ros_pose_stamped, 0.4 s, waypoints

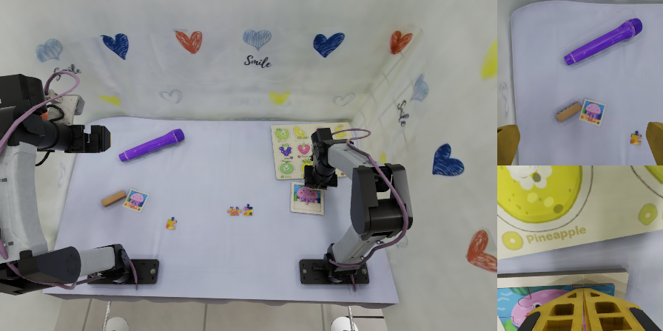R 272 -283 19, 0 0 -100, -10 -99 0, 0. L 268 352 308, 47 0 -89, 1 -100 1, 94. Camera -114 -46 907, 46 -1 -89, 0 -100 1
right_pose: {position: {x: 0.2725, y: -0.2829, z: 0.0189}, orientation: {x: -0.999, y: 0.052, z: -0.001, w: 0.001}}
right_gripper: {position: 0.0000}
left_pose: {position: {x: 0.2677, y: 0.3521, z: 0.3079}, orientation: {x: 0.971, y: 0.005, z: 0.240, w: 0.004}}
left_gripper: {position: 0.0944}

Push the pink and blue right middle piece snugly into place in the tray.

right_pose: {position: {x: 0.2698, y: -0.2833, z: 0.0307}, orientation: {x: -0.999, y: 0.053, z: 0.001, w: 0.000}}
right_gripper: {position: 0.0450}
left_pose: {position: {x: 0.2676, y: 0.3522, z: 0.3078}, orientation: {x: 0.971, y: 0.005, z: 0.239, w: 0.004}}
